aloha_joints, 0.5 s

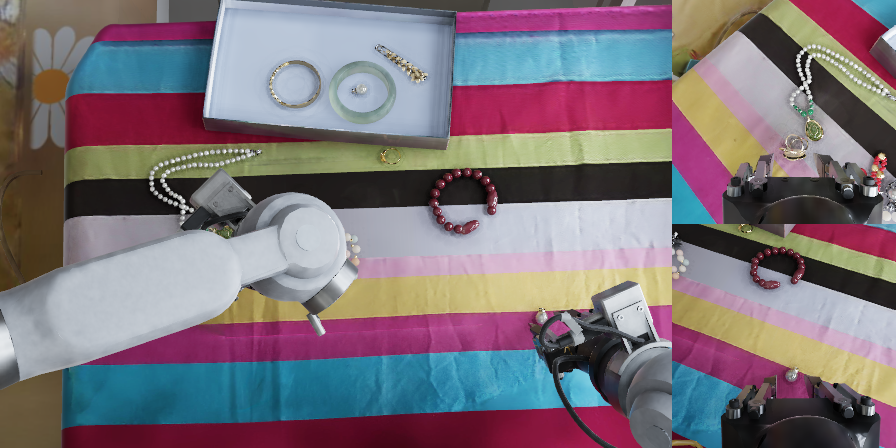R joints 43 23 -114 120 101 -16 27, 429 -237 20, 46 18 -87, 38 -92 1, 31. L joints -20 -65 73 -91 -155 -28 -81, 512 122 23, 25 27 -93, 72 -69 -1, 45. Camera 170 13 1119, 33 -1 -94, -4 -100 0
[-0.353, -1.130, 1.280, -1.593, -2.711, -0.493, -1.418, 0.51, 0.757, 0.396, -1.984, 2.086, 1.769, -0.284, 0.470, 0.35]

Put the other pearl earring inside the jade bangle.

[-0.328, -1.129, 1.275, -1.576, -2.691, -0.481, -1.405, 0.52, 0.726, 0.429, -1.976, 2.056, 1.776, -0.254, 0.466, 0.34]
